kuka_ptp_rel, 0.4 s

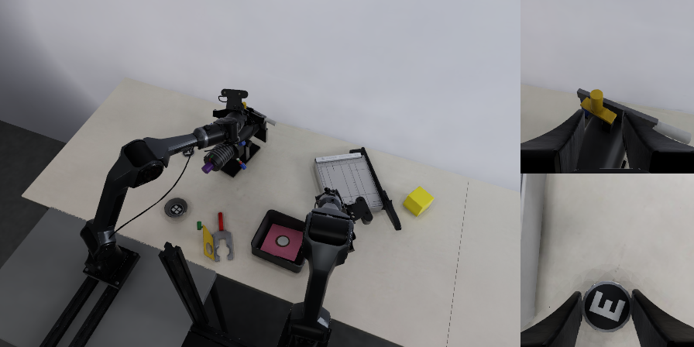R joints 10 108 -54 -34 36 89, 338 -327 40, 21 -31 -93, -82 -57 0, 45. L joints -29 124 -100 65 39 -83, 564 105 208, 85 15 -50, 17 -99 0, 34. Camera -275 -278 1154, 54 21 -82, 36 -93 0

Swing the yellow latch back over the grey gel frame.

R: GRIP(0.0)
L: PTP_REL {A1 0.03, A2 0.19, A3 -0.30, A4 -0.11, A5 -0.09, A6 0.33}
L: GRIP(33.6)
